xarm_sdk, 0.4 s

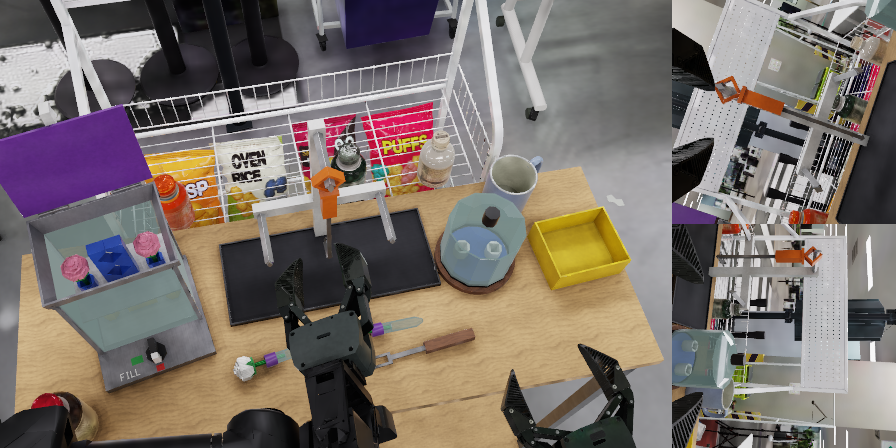R 382 -229 253, 98 18 1, 18 -98 4, 94. L 511 39 353, 97 -2 -23, -6 95 -32, 48. Camera 152 77 1088, 47 -8 -88, -17 -99 0
right.set_servo_cartesian([382.0, -229.3, 253.4, 69.5, -87.6, 120.8])
right.set_gripper_position(850)
left.set_servo_cartesian([510.8, 39.2, 352.8, -126.2, 66.7, -125.2])
left.set_gripper_position(430)

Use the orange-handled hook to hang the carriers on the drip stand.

left.set_servo_cartesian([525.8, 9.9, 333.7, -147.1, 74.8, -145.1])
left.set_gripper_position(438)
